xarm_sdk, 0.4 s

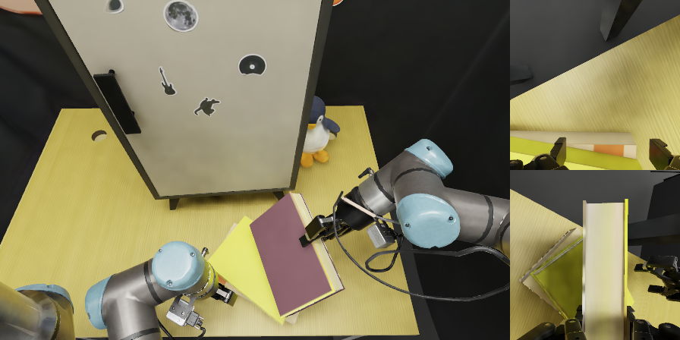R 332 -124 225, -20 58 -79, -25 75 62, 43. L 251 115 104, 9 -4 -100, 44 90 0, 87. Camera 83 -2 918, 53 1 -84, 1 -100 -1
right.set_servo_cartesian([331.8, -124.1, 224.7, 142.0, -0.2, -161.4])
right.set_gripper_position(422)
left.set_servo_cartesian([251.4, 114.6, 104.4, -179.9, 5.6, 153.9])
left.set_gripper_position(844)

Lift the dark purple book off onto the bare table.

right.set_servo_cartesian([330.4, -161.0, 225.6, 142.7, -0.3, -165.8])
right.set_gripper_position(31)
left.set_servo_cartesian([251.4, 114.5, 104.4, -179.9, 5.6, 153.9])
left.set_gripper_position(850)
